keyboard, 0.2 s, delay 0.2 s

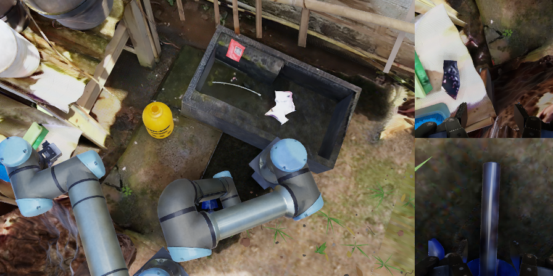R 16 1743 45, -2 99 17, -100 0 -10, 59. L -523 1189 148, -16 98 -9, 68 4 -73, 64. Camera 1727, 0 97 23, 100 0 0

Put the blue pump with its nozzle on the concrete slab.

R> a1 r1 x43
